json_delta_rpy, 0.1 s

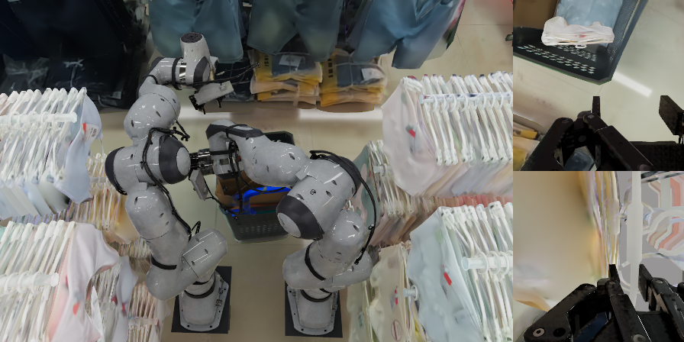R 307 365 925, -16 98 -9, 4 10 99, 24. L 636 201 849, -3 -7 -100, -48 88 -4, 63. Camera -260 -13 1983, 48 2 -88, 3 -100 -1

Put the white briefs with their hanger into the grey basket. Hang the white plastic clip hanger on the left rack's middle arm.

{"right": {"position": {"x": -1.3, "y": 3.3, "z": -0.9}, "rotation": {"roll": 0.5, "pitch": -0.1, "yaw": 0.4}, "grip": 0.00}, "left": {"position": {"x": -0.2, "y": 0.5, "z": 2.5}}}
